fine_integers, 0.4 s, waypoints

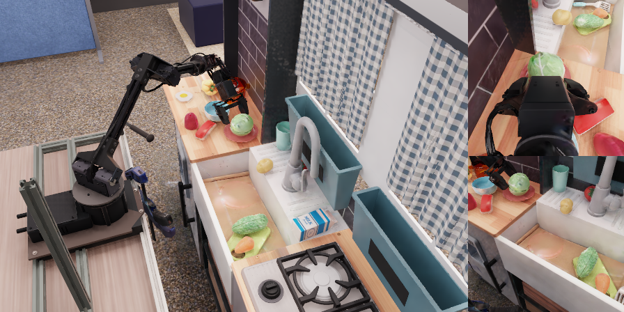R 374 211 47, 18 -68 -71, -96 -27 1, 53. Camera 55 -650 742, 25 69 -68, 94 -34 0
37427,21141,4724,20278,-15277,8187,5320

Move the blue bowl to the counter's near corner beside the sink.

36785,23610,7615,20447,-15457,8243,5320
